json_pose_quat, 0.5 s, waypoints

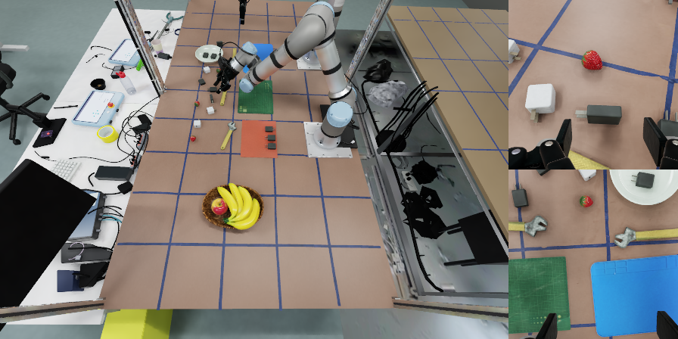R 502 -209 341, 4 -3 -100, -3 -100 3, 89. L 655 69 88, 67 22 -71, 32 -95 0, 68. Camera 438 1133 1019, -2 -48 -88, -100 -1 3
{"right": {"position": [0.502, -0.209, 0.341], "rotation": [0.014, 1.000, -0.016, 0.022], "gripper": 0.089}, "left": {"position": [0.655, 0.069, 0.088], "rotation": [0.059, -0.912, -0.150, -0.377], "gripper": 0.068}}

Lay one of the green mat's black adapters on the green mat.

{"left": {"position": [0.684, 0.078, 0.031], "rotation": [0.051, -0.916, -0.123, -0.379], "gripper": 0.067}}
